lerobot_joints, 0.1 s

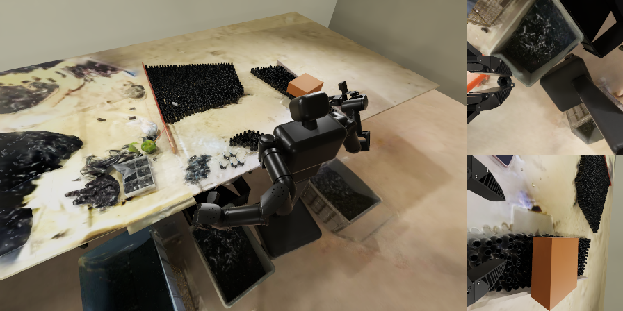R joints 10 -35 -48 -144 7 81 81, 368 -440 139, 76 30 -58, 38 -93 2, 94. L joints 96 9 76 -104 11 -11 -98, -209 521 42, -11 -44 -89, -50 -75 43, 18. Camera -511 593 1064, 56 -21 -80, -35 -94 0
{"right_j1.pos": 10.3, "right_j2.pos": -34.6, "right_j3.pos": -48.1, "right_j4.pos": -143.9, "right_j5.pos": 6.7, "right_j6.pos": 80.6, "right_j7.pos": 81.4, "right_grip.pos": 100, "left_j1.pos": 95.9, "left_j2.pos": 9.5, "left_j3.pos": 75.6, "left_j4.pos": -104.4, "left_j5.pos": 10.7, "left_j6.pos": -10.7, "left_j7.pos": -97.6, "left_grip.pos": 20}

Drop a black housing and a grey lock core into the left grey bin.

{"right_j1.pos": 10.3, "right_j2.pos": -34.6, "right_j3.pos": -48.1, "right_j4.pos": -143.9, "right_j5.pos": 6.7, "right_j6.pos": 80.6, "right_j7.pos": 81.4, "right_grip.pos": 100, "left_j1.pos": 95.9, "left_j2.pos": 9.5, "left_j3.pos": 75.5, "left_j4.pos": -104.4, "left_j5.pos": 10.6, "left_j6.pos": -10.7, "left_j7.pos": -97.5, "left_grip.pos": 44}
